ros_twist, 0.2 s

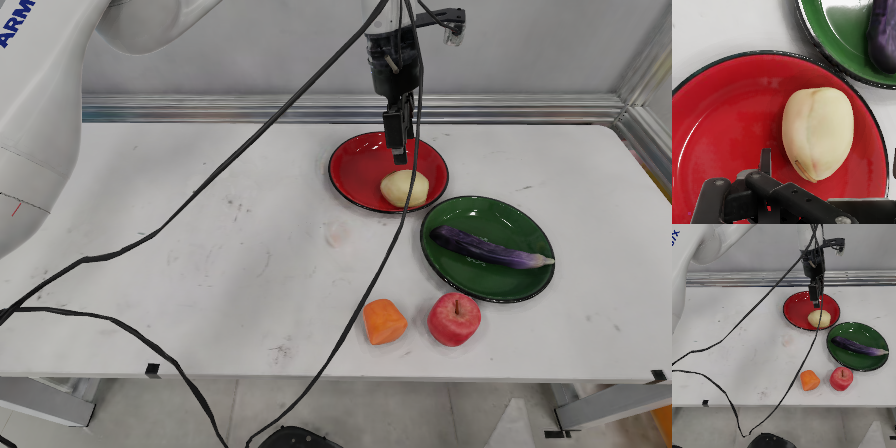R 641 -18 113, -7 -30 -95, -96 -25 14, 86. Camera 151 -165 526, 53 32 -78, 51 -86 0

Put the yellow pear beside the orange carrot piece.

twist: {linear: {x: -0.005, y: -0.008, z: -0.036}, angular: {x: 0.04, y: -0.01, z: -0.08}}
gripper: {position: 0.087}
